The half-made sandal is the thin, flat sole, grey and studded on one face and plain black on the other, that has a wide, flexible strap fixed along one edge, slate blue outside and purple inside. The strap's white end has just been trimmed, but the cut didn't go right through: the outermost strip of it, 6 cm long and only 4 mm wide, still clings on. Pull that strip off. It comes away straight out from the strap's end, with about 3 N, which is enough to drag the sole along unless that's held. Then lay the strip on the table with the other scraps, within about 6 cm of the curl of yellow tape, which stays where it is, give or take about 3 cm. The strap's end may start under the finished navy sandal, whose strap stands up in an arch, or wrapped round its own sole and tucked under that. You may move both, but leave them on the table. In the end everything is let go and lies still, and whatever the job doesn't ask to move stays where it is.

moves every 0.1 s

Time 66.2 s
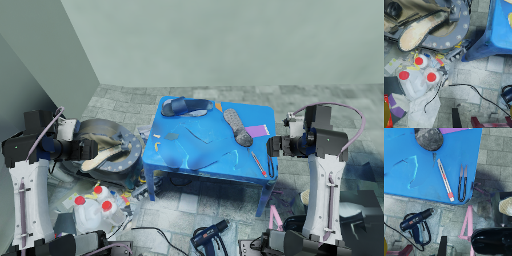C555 R579669345498589546600499504094 L403672347501588547600499499094

R497507510500499500500
R494514520500498500500
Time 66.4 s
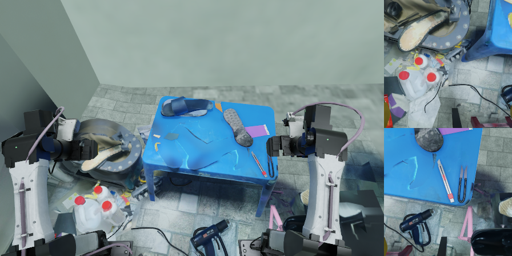C555 R578669347498588547600499505094 L403672347501588547600499499094

R489528538501495500500
R485537549500494501500
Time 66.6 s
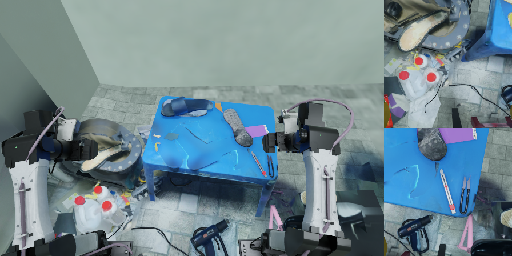C555 R577674354497587548600499510094 L403672347501588547600499499094

R483544554499494501500
R482545554499495501500
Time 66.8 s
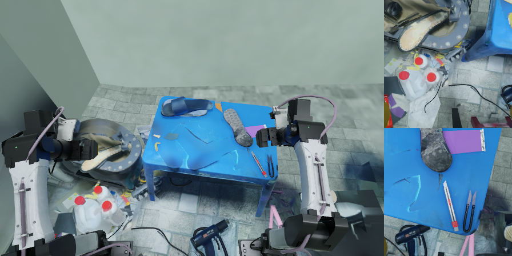C555 R574681364494587549599499514094 L403672347501588547600499499094

R482544554499495501500
R482543554499495501500
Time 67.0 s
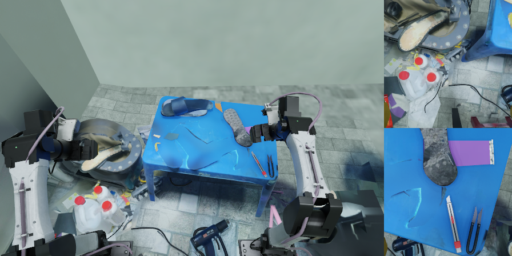C555 R571689374492587549598499518094 L403672347501588547600499499094

R482543554499495501500
R481541556500494501500
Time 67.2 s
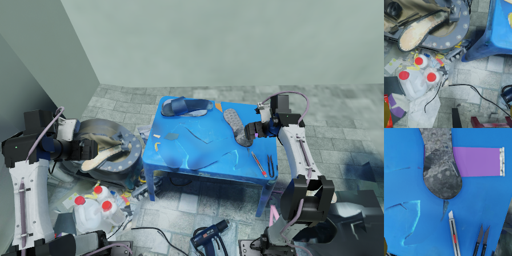C555 R569699383491588546598499521094 L403672347501588547600499499094

R481536559502494501500
R481530563505493501500
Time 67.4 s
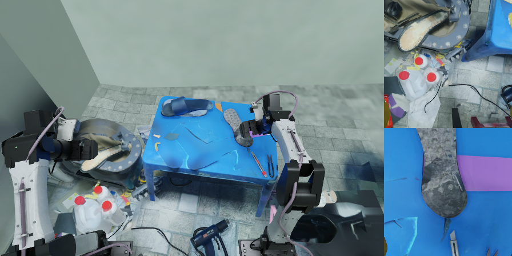C555 R567707392489589545597499524094 L403672347501588547600499499094

R481527564505492501500
R479528564505492501500
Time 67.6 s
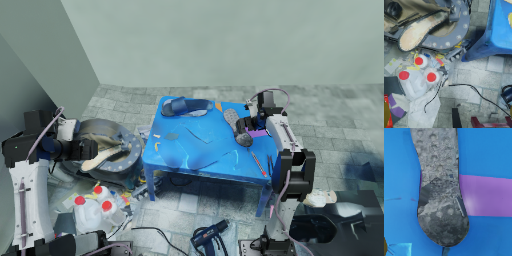C555 R565714402488588546596499527094 L403672347501588547600499499094

R479525559505492502500
R480522553505492502500
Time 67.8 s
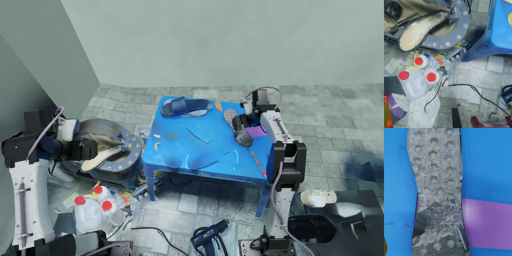C555 R562721411487588545595499530094 L403672347501588547600499499094

R484511541505493502500
R487504531505495502500
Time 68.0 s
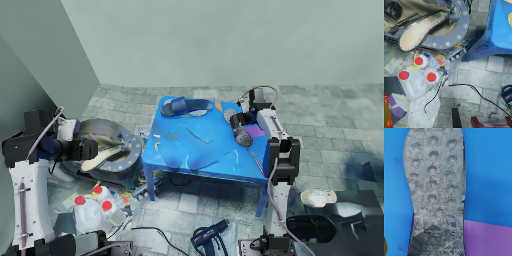C555 R561725416486588545595499533094 L403672347501588547600499499094

R490496520505496502500
R491492513504497502500
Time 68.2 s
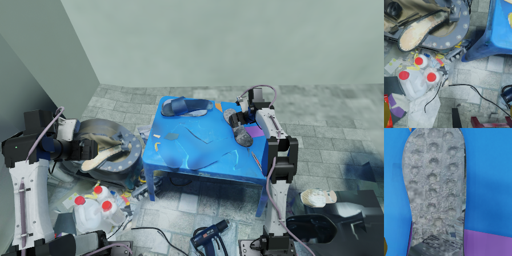C555 R560726418485588546594498533094 L403672347501588547600499499094

R493491510504498502500
R493491509503498502500
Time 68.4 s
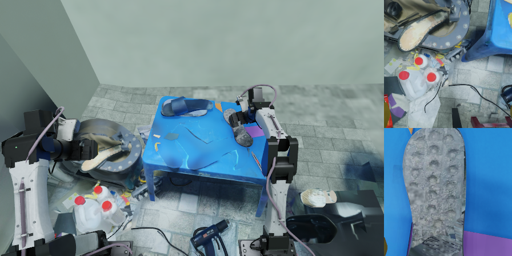C555 R560725418485587546594498534094 L403672347501588547600499499094

R493493508503498502500
R493493508503498502500
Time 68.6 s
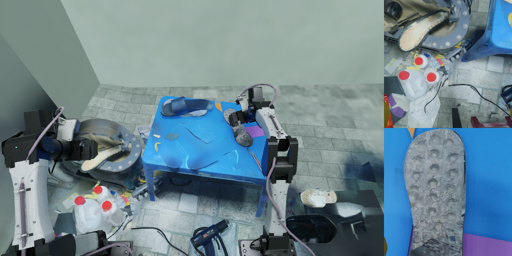C555 R560724419484587547594498534094 L403672347501588547600499499094

R494495506502499502500
R496497504
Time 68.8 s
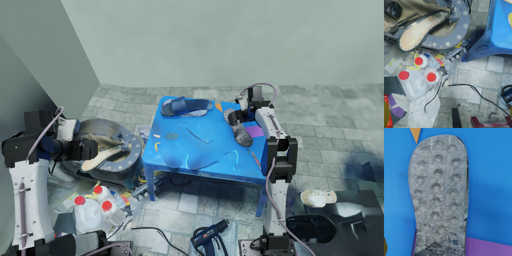C555 R559724420483586548594499535094 L403672347501588547600499499094

R498499502
R500500501
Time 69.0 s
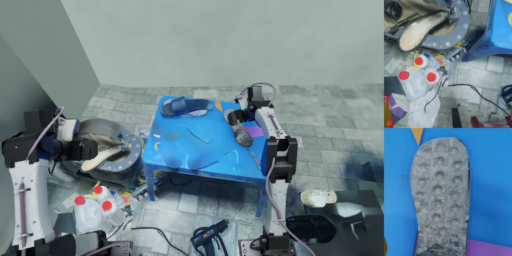C555 R559723420483586548593499535094 L403672347501588547600499499094

hold
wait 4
R497506504
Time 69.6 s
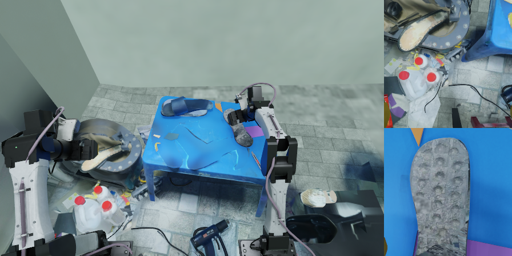C555 R558724421483586549593499536094 L403672347501588547600499499094

R494513508500499500500
R489526512
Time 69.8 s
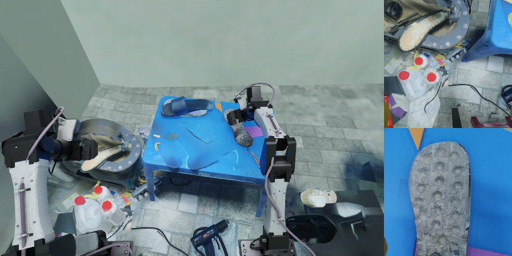C555 R558726423482585549593499536094 L403672347501588547600499499094

R486535514499498500500
R489533509
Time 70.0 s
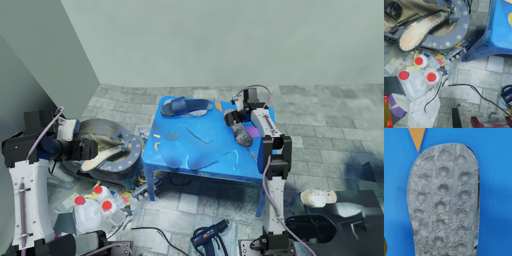C555 R555732425482585549593499538094 L403672347501588547600499499094

R494526504
R499515501
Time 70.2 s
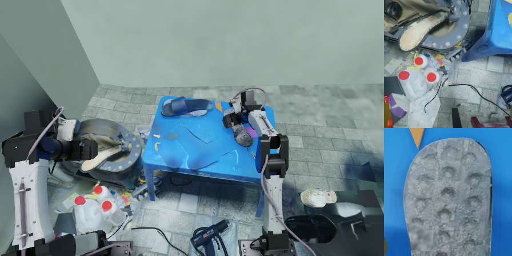C555 R554736426481585549592499538094 L403672347501588547600499499094

R501512498
R501514495
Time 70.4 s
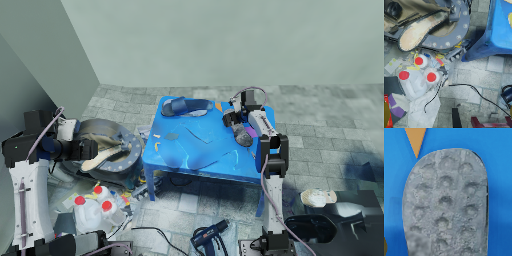C555 R554735428481584551592498538094 L403672347501588547600499499094

R502518492496501500500
R502518490495501500500
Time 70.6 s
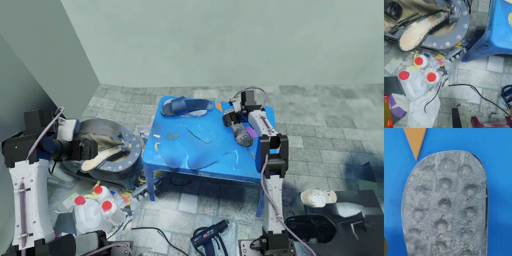C555 R554735428481584552592497538094 L403672347501588547600499499094

R502517490495501500500
R502516490495501500500
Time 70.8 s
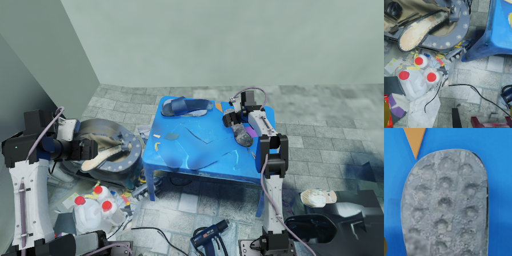C555 R554736428481584551592498538094 L403672347501588547600499499094

R502515490495501500500
R502516490495501500500
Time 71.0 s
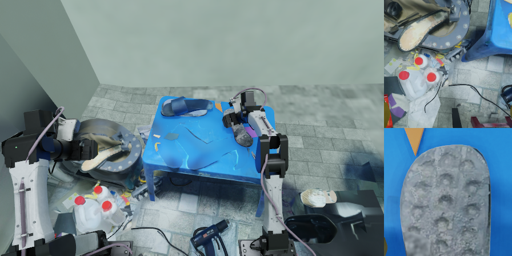C555 R554737427481584550592498538094 L403672347501588547600499499094

R501512492496501500500
R501507495
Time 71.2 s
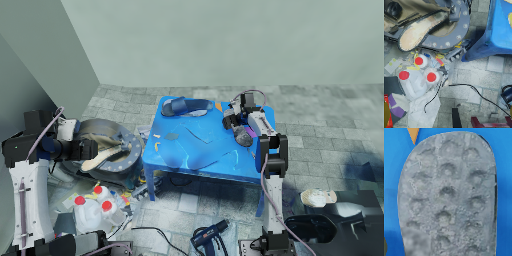C555 R554739426481585549593499538094 L403672347501588547600499499094

R501503498
hold
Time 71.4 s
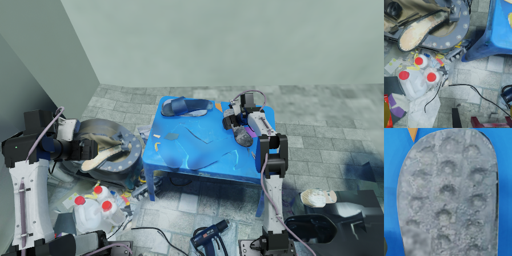C555 R554739426481586548593499538094 L403672347501588547600499499094

hold
hold
R501501499500500499486 L505502502502501499500
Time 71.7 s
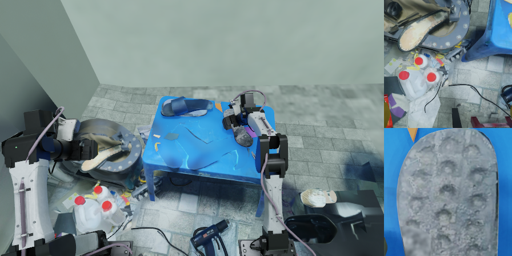C555 R554739426481586548593499537091 L403672347501588547600499499094

R501502499500500499486 L510505503503502499500
R501502500500500499471 L521510507508504498500
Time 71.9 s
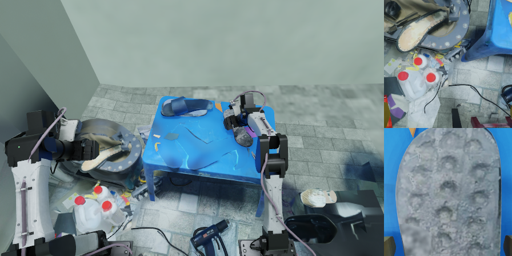C555 R554740425481586547593500537079 L404674348502588548600499497094

R501499501501500499478 L533511508512505496500
R501499502501500499482 L541513508514506495494
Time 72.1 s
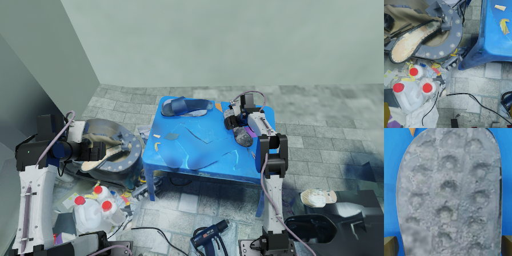C555 R554740425481586547593500537076 L410677350505584555600499492093

R501499502501500499484 L543515508514506494494
R501489501501500499484 L544518508514505493494
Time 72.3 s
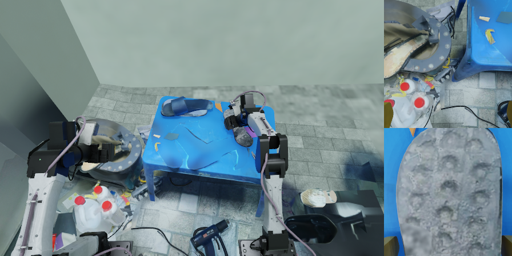C555 R554740425481586547593500537075 L418680353511578562599497486088

R502479499501500499484 L542519508513505493500
R499461497501501500490 L541519508513504493495
